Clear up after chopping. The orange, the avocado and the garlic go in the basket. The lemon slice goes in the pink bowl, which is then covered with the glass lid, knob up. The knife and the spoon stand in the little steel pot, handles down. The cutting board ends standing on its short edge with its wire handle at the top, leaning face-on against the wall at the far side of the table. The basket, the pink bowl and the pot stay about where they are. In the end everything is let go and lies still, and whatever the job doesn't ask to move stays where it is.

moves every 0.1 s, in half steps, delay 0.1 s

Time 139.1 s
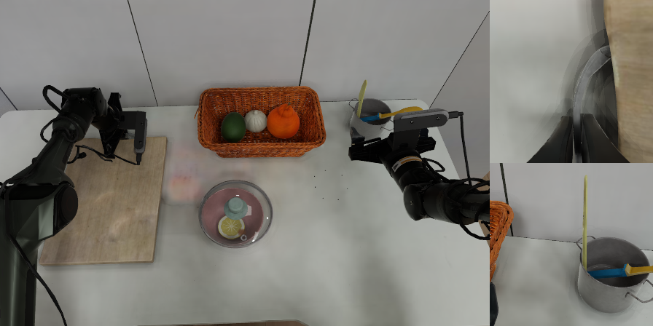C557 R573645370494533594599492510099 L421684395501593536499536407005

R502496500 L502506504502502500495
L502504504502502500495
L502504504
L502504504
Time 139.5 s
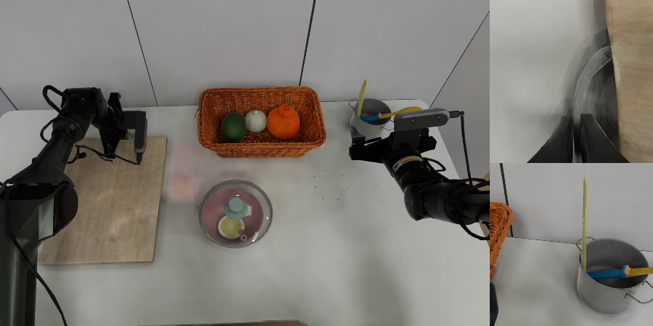C557 R573644370493533594599492510099 L421684395501593536499536407005

L500504504
L500504504
L502504504
L500504504
L500504504
L502504504
L500504504
L500504504
L500504504
L500504504
L500504504
L500488504506502500495
L500472504510502500495
L500450504516502501495
L500426504520502501495
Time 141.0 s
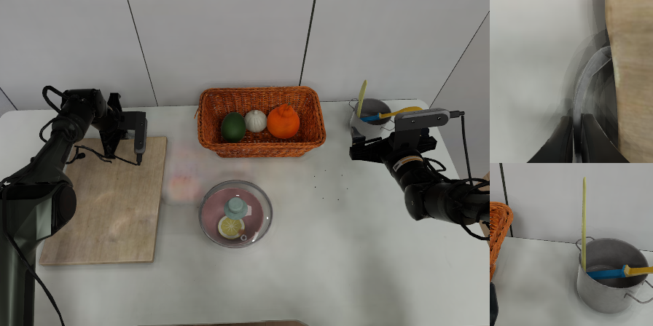C557 R573644370493533594599492510099 L421684395501592539498539408005

L500396506524502501495
L499368514530500501495
L499340524538500502495
L499322532544500502495
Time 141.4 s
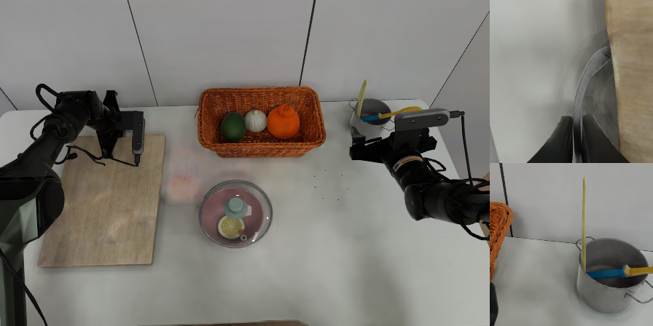C557 R573644370493533594599492510099 L421676394501589545498545411005

L496308540550500500495
L496298546556498501495
L496292548558498501495
L496290548560498501495
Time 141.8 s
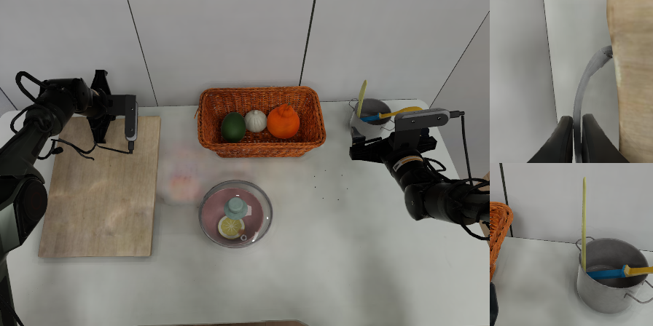C557 R573644370493533594599492510099 L421657398501580560497560420005

L496288548562498501495
L494286548564496499495
L494284552566496499495
L494280554568496499495
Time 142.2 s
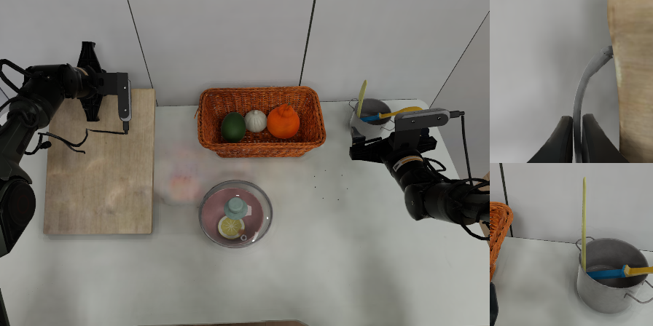C557 R573644370493533594599492510099 L420640405500566575496575434005

L493278556570498499495
L492278554570498499495
L494298546566498499495
L494318536560496499495
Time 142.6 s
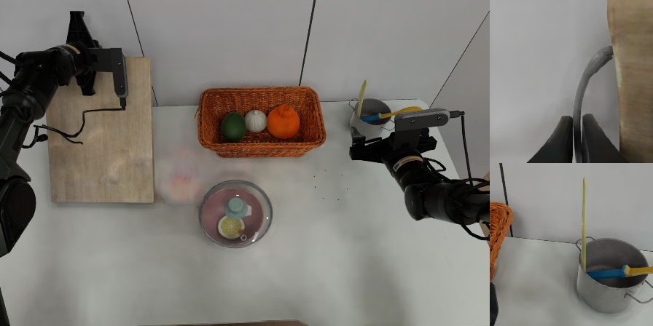C557 R573644370493533594599492510099 L419623414499547588495588453005

L495344524552496498495
L497356518546498498495
L498364510540498498495
L498368506538498498495
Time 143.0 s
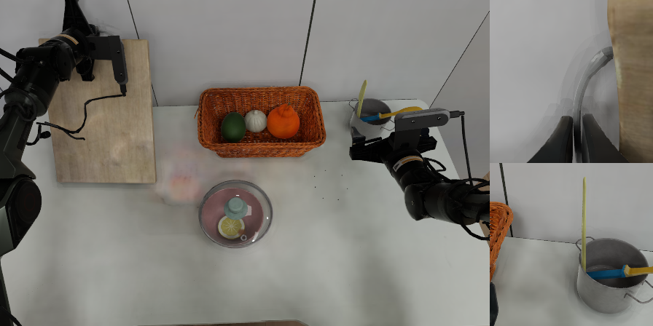C557 R573644370493533594599492510099 L419619418499539592495592461005

L500370500536498498495
L498370498534498498495
L498372496534498498495
L500372496534498498495
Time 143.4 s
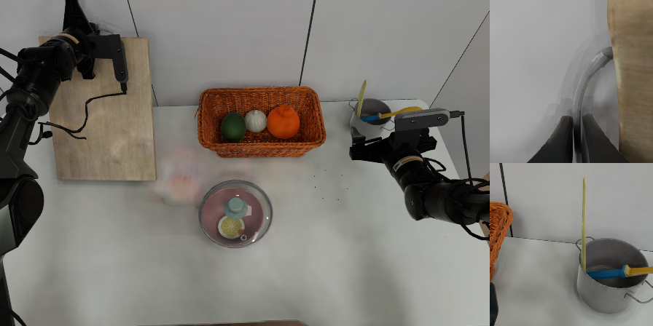C557 R573644370493533594599492510099 L419618419499537593495593462005

L498372496532498497495
L500382494530500497495
L500404492522500497495
L502436494514500499495
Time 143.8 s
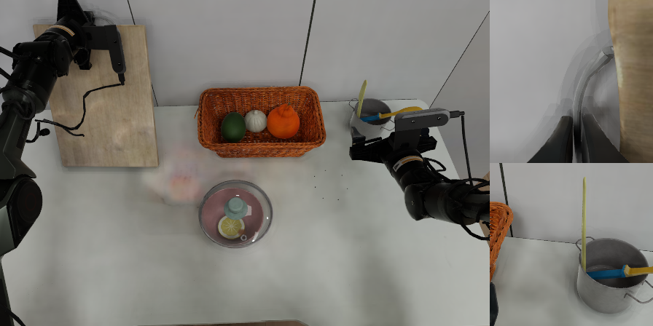C557 R573644370493533594599492510099 L419606419498527596495596473005

L502474496506500498495
hold
L502514500
L502516500
